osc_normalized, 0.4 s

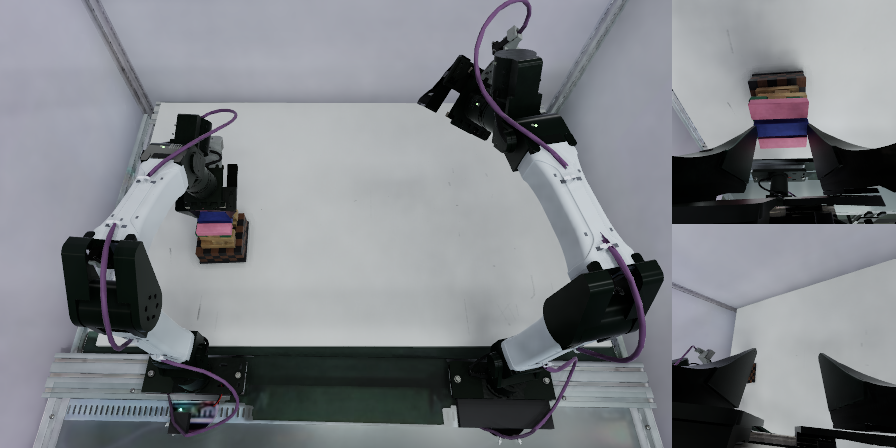R 444 -175 327, 84 28 -46, 0 -85 -53, 92. L 323 293 134, 34 2 -94, 4 -100 -1, 73. Camera -157 15 945, 49 1 -87, 2 -100 -1

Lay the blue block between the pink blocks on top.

[0.000, 0.000, 0.000, 0.000, 0.000, 0.000, -1.00, 0.000, -0.001, -0.003, 0.000, 0.000, 0.000, -0.99]
